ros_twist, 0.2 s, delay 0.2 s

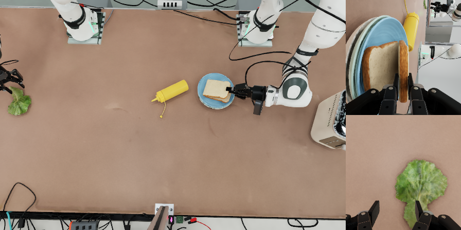R 416 -774 81, 23 15 -96, 50 -87 -1, 62. L 408 312 92, -26 -92 -30, -8 -28 96, 16. Camera 868 33 1051, -32 0 -95, -1 100 0

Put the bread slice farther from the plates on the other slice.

right_twist: {linear: {x: -0.001, y: -0.035, z: -0.020}, angular: {x: -0.01, y: -0.02, z: -0.04}}
right_gripper: {position: 0.062}
left_twist: {linear: {x: 0.000, y: 0.000, z: 0.000}, angular: {x: 0.00, y: 0.00, z: 0.00}}
left_gripper: {position: 0.016}
